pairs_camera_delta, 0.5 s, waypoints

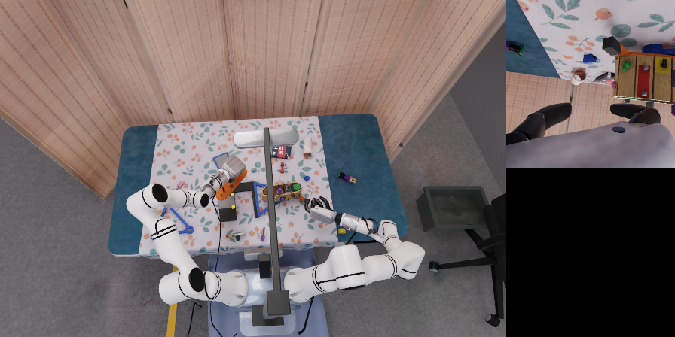R 276 137 1317, -6 -53 84, -98 20 5, 43, tips -9 93 126, -21 128 150, -26 82 95, -39 82 75, -56 86 66. L -76 35 1304, 19 56 81, 61 -71 35, 21, tips 15 95 113, 38 121 139, 39 81 90, 54 82 79, 65 87 60. Camera 1359, -2 -46 -89

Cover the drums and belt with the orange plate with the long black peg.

R: position x=+0 y=+0 z=+0 rotation rx=+0.0 ry=+0.0 rz=+0.1 grip=+7 thumb thumb_x=+0 thumb_y=+0 thumb_z=+0 index index_x=+0 index_y=+0 index_z=+0 | L: position x=+66 y=-6 z=-22 rotation rx=+0.7 ry=+5.8 rz=+10.9 grip=-21 thumb thumb_x=+0 thumb_y=+0 thumb_z=+0 ring ring_x=+0 ring_y=+0 ring_z=+0
